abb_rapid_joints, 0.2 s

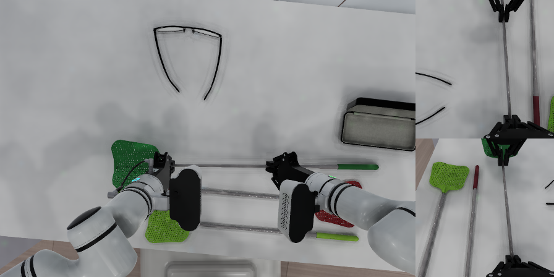R joints 46 80 -156 -73 -80 -31 114, 353 -121 41, 15 45 -88, 99 -4 15, 6. L joints -50 -99 129 81 128 73 -148, 355 93 75, 16 -15 -98, -99 3 -16, 8. Camera 454 -5 860, -5 2 -100, 1 -100 -2
T_ROB_R: MoveAbsJ [46.4,79.5,-155.7,-72.9,-80.0,-31.1,114.0], vmax, fine, tool0;
T_ROB_R: g_MoveTo 5.6;
T_ROB_L: MoveAbsJ [-49.8,-99.3,129.0,81.4,128.4,73.3,-147.6], vmax, fine, tool0;
T_ROB_L: g_MoveTo 7.6;

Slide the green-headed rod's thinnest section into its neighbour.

T_ROB_R: MoveAbsJ [49.7,81.1,-157.7,-74.3,-83.3,-29.4,120.7], vmax, fine, tool0;
T_ROB_R: g_MoveTo 1.6;
T_ROB_L: g_MoveTo 0.0;
